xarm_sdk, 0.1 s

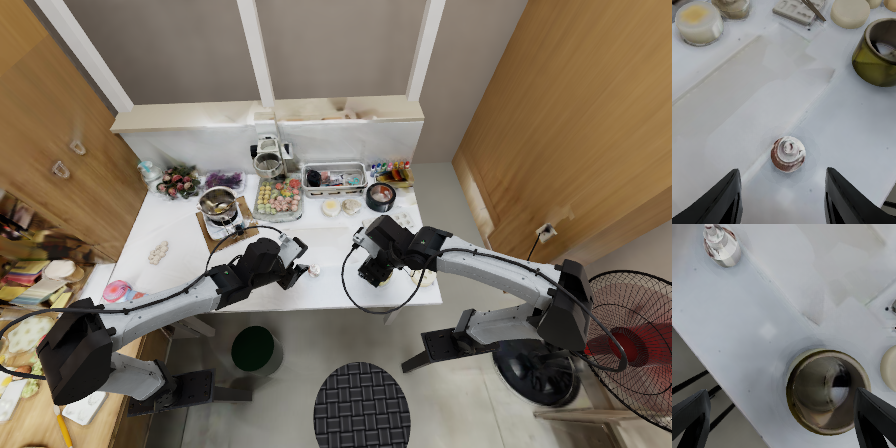R 221 -167 144, 32 32 -89, 71 -71 0, 83. L 261 30 131, 44 -61 -66, -81 -59 2, 48. Camera -90 -23 861, 54 -8 -84, -15 -99 0
right.set_servo_cartesian([221.3, -167.0, 143.9, -179.9, -26.7, 45.1])
right.set_gripper_position(719)
left.set_servo_cartesian([261.3, 29.8, 130.8, 178.6, -49.0, -52.7])
left.set_gripper_position(419)

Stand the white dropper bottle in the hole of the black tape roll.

right.set_servo_cartesian([249.3, -93.7, 119.6, -180.2, -28.1, 49.3])
right.set_gripper_position(643)
left.set_servo_cartesian([238.0, 121.2, 135.2, 179.0, -37.8, -45.8])
left.set_gripper_position(574)
